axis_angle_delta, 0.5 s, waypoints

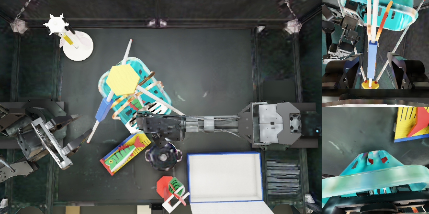R 52 55 88, 23 13 -96, -58 82 -3, 19. L 1 213 285, 55 -77 -32, 79 61 -10, 44. Camera -1 3 888, 9 -1 -100, 0 -100 1

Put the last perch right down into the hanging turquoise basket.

right position: 0.6 -0.3 -1.2; rotation: -0.89 0.06 -0.46 1.4; gripper: 0.6
left position: 0.0 0.0 0.0; rotation: 0.81 0.37 0.45 0.1; gripper: 4.4
